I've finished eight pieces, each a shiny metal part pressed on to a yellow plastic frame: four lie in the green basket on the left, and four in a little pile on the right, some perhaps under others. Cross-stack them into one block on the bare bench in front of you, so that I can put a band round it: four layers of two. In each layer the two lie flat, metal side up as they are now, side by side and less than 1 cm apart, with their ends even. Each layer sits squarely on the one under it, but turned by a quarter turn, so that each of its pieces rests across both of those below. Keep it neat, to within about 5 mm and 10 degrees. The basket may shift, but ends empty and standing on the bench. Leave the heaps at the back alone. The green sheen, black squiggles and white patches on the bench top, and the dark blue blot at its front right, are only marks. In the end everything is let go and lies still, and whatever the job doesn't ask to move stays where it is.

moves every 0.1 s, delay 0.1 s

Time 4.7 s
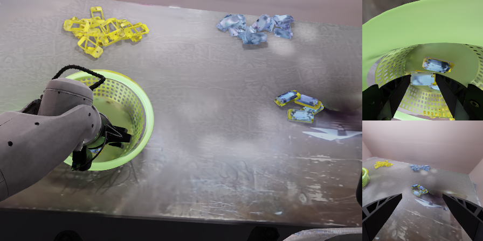C560 R623662351473558577595502532089e673586240 L489711353518592534403511522060e439618268

L502500499
hold
hold
hold
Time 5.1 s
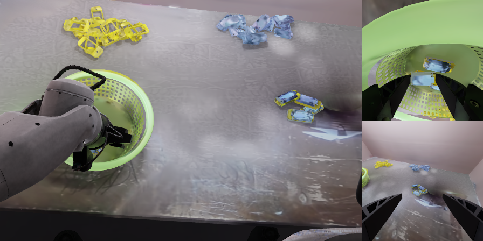C560 R623662351473558577595502532089e673586241 L489711353518592534403511522060e439618268

R498504503500499499487 L501494500
R495508506500499498487 L500489500
R491514511499493489492 L505477502
R488519514499488481500 L509468503
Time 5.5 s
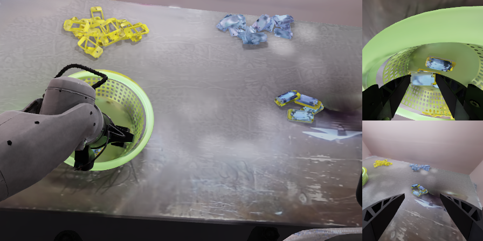C560 R622665353474559576594498534077e674586245 L490708352518592533403512522060e439617268

R487518516498481474500 L528460506497498501490
R487519513496477469500 L540459506492495502490
R488515514497474468500 L560466510489493502490
R487514513496472469500 L566477511486491504490e543512565
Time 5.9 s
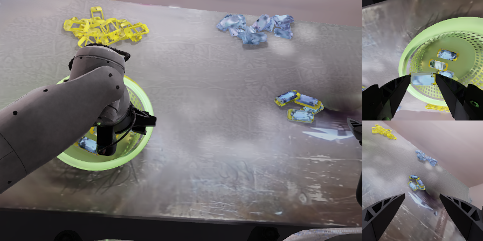C560 R618673358480572566573466559077e675588261 L501695353513596525401510514060e444619275

R490513513495471470500 L571494510484490505490e557507572
R490511514494470472500 L567504513484491507490
R491511513493469473500 L561520510486491507490
R492511512492468474500 L558529508488492506490
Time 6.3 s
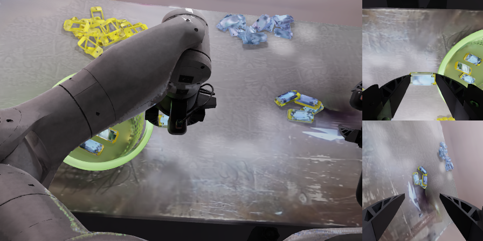C560 R614679362488585552522452585077e671589278 L526695355502600504400502496060e466623299

R492512512491467476500 L545532504491495504490e557496527
R492512512491466477500 L535529503495497502490e543492520
R493512512490465478500 L517519506
R493513512488464479500 L511512503
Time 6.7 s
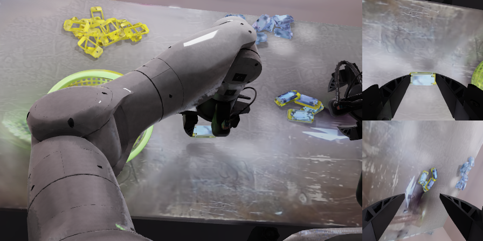C560 R611684365497594535463466587077e663586296 L543707356498600492401497489060e487624309

R493513514488464481500 L504505502
R493514514487464483500 L500502501e500488507
R493516515486464485500 L498501501e498485509
R491517517485464487500 L494499505
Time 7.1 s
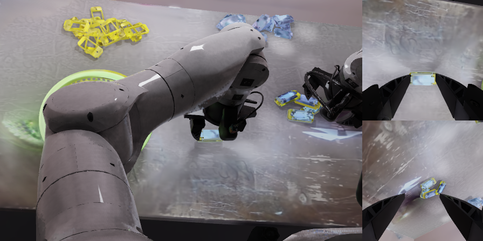C560 R607690369507598517418496557077e649583311 L546709356498600492401497490060e490623310

R490521517487471490500 L496499504
R490523517490478492500 L498500502
R492520512495488496500 L498501501e499489506
R494514509499497499500 Le499487507
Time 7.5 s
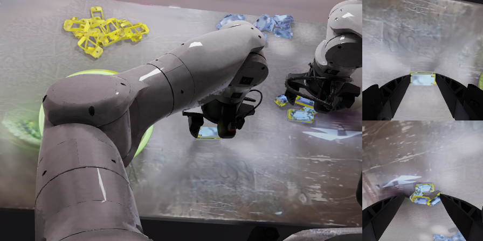C560 R603698375515599504403513521077e634586322 L545709356498600492401497489060e490620312

R499508504 L497498503
R500503501
hold
hold
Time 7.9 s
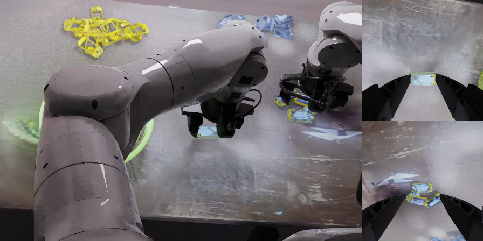C560 R602701377515599504403514520077e630589323 L544709357497600493401496489060e490618313

hold
hold
hold
hold
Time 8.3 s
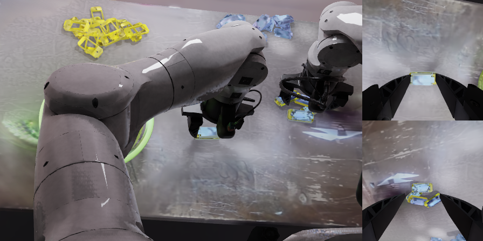C560 R602701377515599504403514520077e630589323 L545709357497600493401496489060e490618313

hold
R499506497500499496500 L500504500
R499512494501499493500 L500507500500501499490
R500520495501499495500 L499511500
R503523498 L499513499500501499490
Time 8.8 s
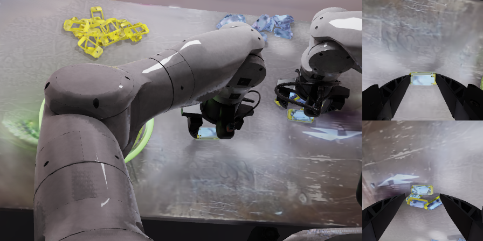C560 R602704376520598505404519520077e628590324 L545710357498600493401498490060e490618313

R505521500 L499512499
R504516501 L499510499
R503511501 L500507499e503497502
R502507500 L501505499e503496503
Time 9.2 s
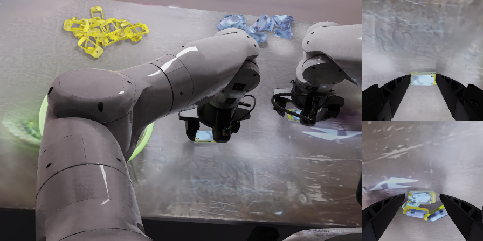C560 R603711376521598505404520519077e625595324 L544714357499600493400499490060e490619312

R501503500500500500466 L500502500500500500517
R501501500500500500466 L500502500500500500517
R501500501500500500478 L499501499500500500513
R500500500500500500483
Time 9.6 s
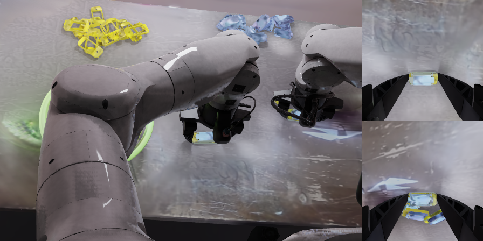C560 R604713376521598505404520520060e625596324 L545715357499600493400499491075e491618313

R500500500500500500483
R500500500500500500483
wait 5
R500496500 L500495501
R500492500 L500490501
R500481501 L492479503
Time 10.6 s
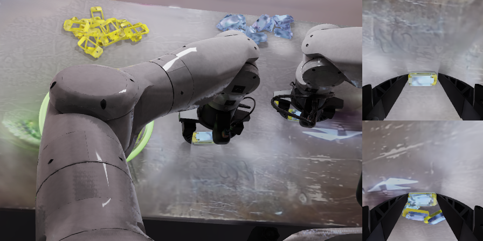C560 R604712376521598505404520519060e625595324 L545714356499600493400498491075e489617313

R500472501 L483472505500499500500
R483472500 L469463509500491501473
R466477497499499501490 L461457509499485502473
R448485494497495503490 L452459511499477503478
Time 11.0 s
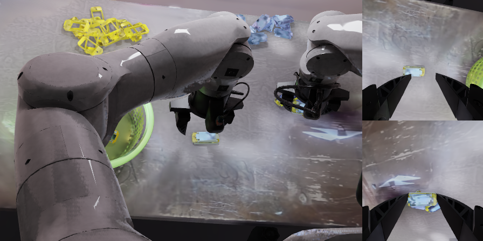C560 R601703375521598504404520520060e626590325 L536703357498600491401497483058e481613313

R443490495495493505490 L448464511499471505492e467471497
R441495494494491506490 L441478511499467506500e471475495
R442498494493491507490 L435487513499465507500
R441503493493491507490 L433495511498465507500
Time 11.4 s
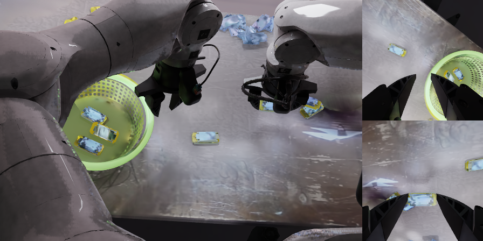C560 R579700373515599498401515508060e615590327 L515692361496599488418490444043e469604312

R441506495493491507490 L435498511499466507500
R445511494494492506490 L439503510499472506500
R449514495496494506490 L441508509499477505500e492494496
R459514495498496504490 L457519506499485503500e499498500
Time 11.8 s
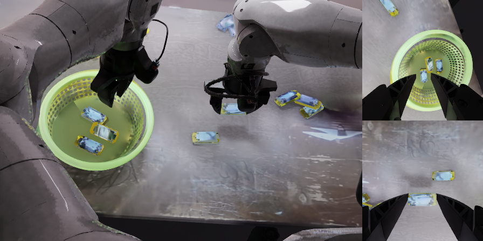C560 R557703370507599491400506495060e601596328 L490693365493598484450482415043e463603308

R467512496 L470526505500492502500
R478508498 L487522502
R486505498 L495517499
R494502499 L500508500
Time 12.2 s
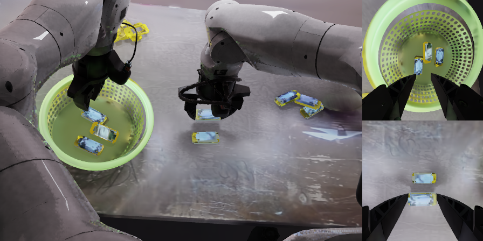C560 R545707369504599490400504492060e590602325 L479701367493598483460481410043e464605309

R497500499 L500503500
hold
hold
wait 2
R501506495 L502499497502497500533
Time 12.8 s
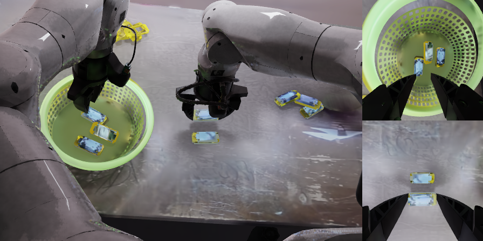C560 R544708369504599490400504492060e589603325 L479702367493598482461481410043e464605308

R502511491499500501490 L503499493503494500533
R503516492 L503499490506486499521
R504517496 L503500490509479499500
R502513498 L504500488512471497500
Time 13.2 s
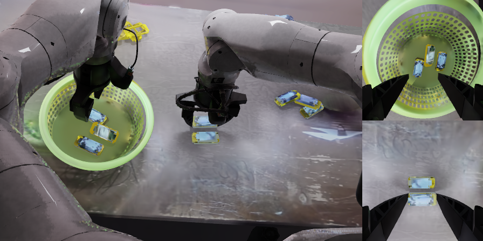C560 R544712366503599489400502492060e590605325 L480702365495599489475488404076e458605304

R501508499 L505500487514465494500
R501504501500500500517 L503500485513462492500
R501502501500500500517 L502501485512461490500
R501501500500500500513 L504503485511462488500
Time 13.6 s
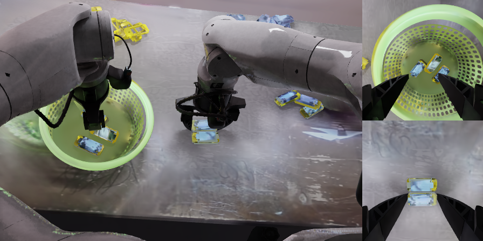C560 R545715366503599489400502493068e588607324 L482701362504599510527508404076e446608290

L503505483510462486500
L504507481508463483500
L504509479507464482500
L503511479505470484500
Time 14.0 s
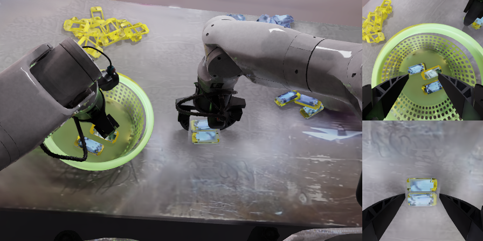C560 R545715366503599489400502493075e588607324 L484701360514594531575511435076e440617272

L505512479503476485500
L504510482501485490500
L505509484500492494500
L504505492500497497500e497496496
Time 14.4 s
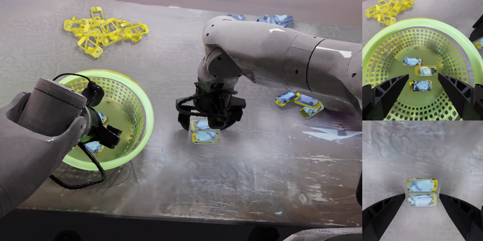C560 R545715366503599489400502493075e589607324 L485704354518589541592499460076e440623258

L502502496e497495501
hold
L500498501
L500498501
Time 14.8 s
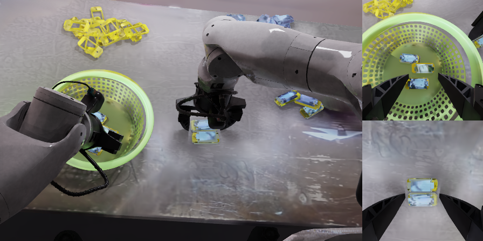C560 R545715366503599489400502493075e589607324 L486706352519589541592498462076e440622257

L501498501
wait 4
R500494501 L502504505496501501500
R500488502 L504509511492502502500
R511480507501505500500 L506512515495501501500
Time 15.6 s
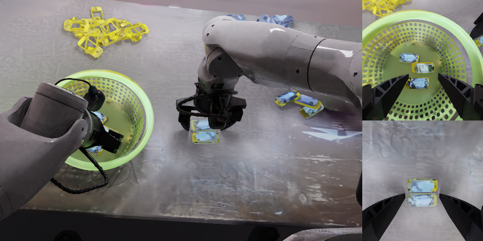C560 R545714366503599488400503492075e590606324 L486707352519591537592497461076e441623259

R522476511501510499500 L506514515e506503519
R530479513503524497500 L504513507e501497513
R529483512504536496500 L501508504
R526488508503541496500 L500503503501500500466
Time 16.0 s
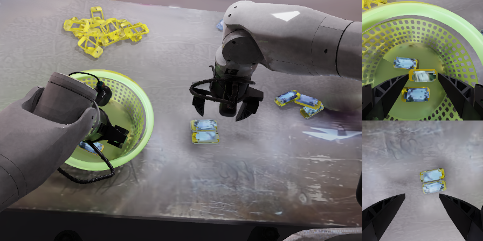C560 R554706370504600491402506519075e598600327 L488711356519592534592496460076e443625266

R522490509504542496500 L500503500500500500466
R519493507505541496500 L499502499500501500479
R518493507505541497500 L499502499500501500482e496492505
R517494507505541498500 L499502499499500500482e495491506
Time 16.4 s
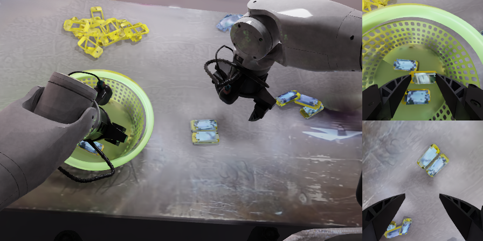C560 R564703373507600495432508572075e606598328 L488712357519592535591496460061e443625266

R517495508505541498500 L497502498499500501482
R516497507505541498500 L498502499
R516499505505542499500 L499502499
R517499505506542500500 L499502499
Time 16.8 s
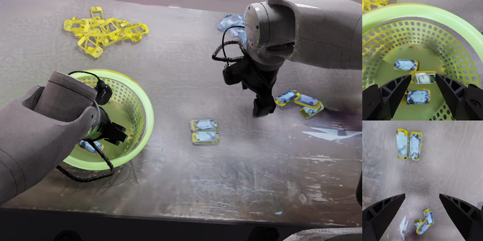C560 R571701377509600499479503598075e610598327 L488712357519592535591496460061e443623268

R518499506506541500500 L499502499e496491505
R518500506506541500500 L499502499e495490506
R518500506506542501500 L498501498
R529498511508546499500 L499502498
